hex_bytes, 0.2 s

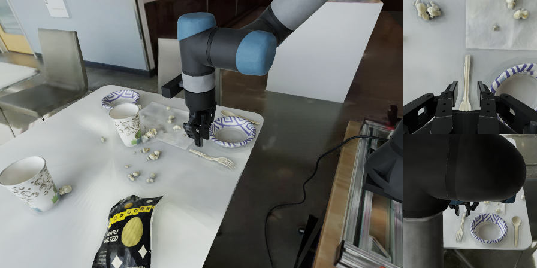R -15 388 483, 0 100 0, 50 0 87, 30. Camera 457, -3 62 79, 100 4 0

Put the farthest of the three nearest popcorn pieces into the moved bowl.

A439077F27FF808636A61
